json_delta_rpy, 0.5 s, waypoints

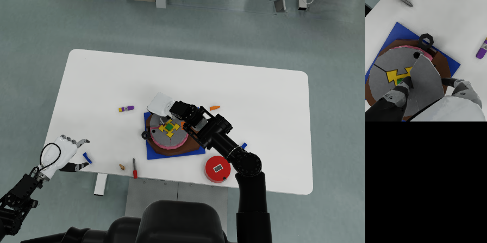R 474 91 121, -15 14 -98, 71 71 -1, 44, tips 16 121 189, 18 182 205, -4 127 155, -24 136 149, -45 144 144. L 296 329 180, 26 -64 -72, 94 -1 35, 68, tips 1 91 201, 0 189 213, 23 124 157, 41 135 149, 59 146 140. Camera 66 -23 1223, 34 1 -94, 9 -100 2

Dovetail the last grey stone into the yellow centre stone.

{"right": {"position": {"x": 2.7, "y": -0.3, "z": -21.2}, "rotation": {"roll": 0.3, "pitch": -0.2, "yaw": -0.7}, "grip": 0.00, "index": {"index_x": -0.1, "index_y": -0.1, "index_z": 0.0}, "little": {"little_x": 0.0, "little_y": 0.0, "little_z": -0.1}}, "left": {"position": {"x": 0.1, "y": -0.1, "z": 0.1}, "grip": 0.73, "thumb": {"thumb_x": 0.8, "thumb_y": 1.3, "thumb_z": 0.1}, "index": {"index_x": 0.5, "index_y": -0.8, "index_z": 0.2}, "little": {"little_x": 0.0, "little_y": 0.0, "little_z": -0.1}}}
